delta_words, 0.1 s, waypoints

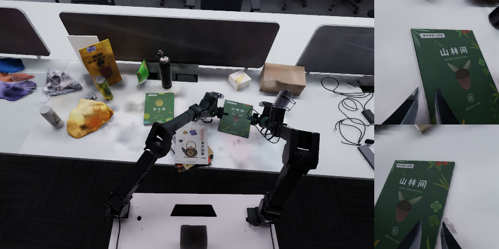R 369 926 637, -22 67 71, 95 32 0, 27. L 192 933 685, 60 64 48, 79 -36 -50, 22. Camera 978, 1 84 54, 100 -1 0

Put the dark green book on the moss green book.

R down 4 tipnear 1 tipleft 1 close 1 L right 0 tipaway 0 close 1
